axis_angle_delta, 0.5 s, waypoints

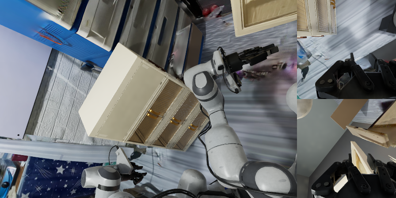R 266 -322 651, -39 -90 -19, 76 -19 -62, 42. L 255 515 594, 6 -11 -99, -98 -21 -3, 42. Camera -139 -144 1373, 64 36 -67, -35 -64 -68

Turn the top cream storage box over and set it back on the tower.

right position: 5.1 3.5 -7.1; rotation: 0.16 -0.35 -0.92 30.8
left position: 6.3 7.2 -2.2; rotation: -0.45 0.29 0.84 30.3
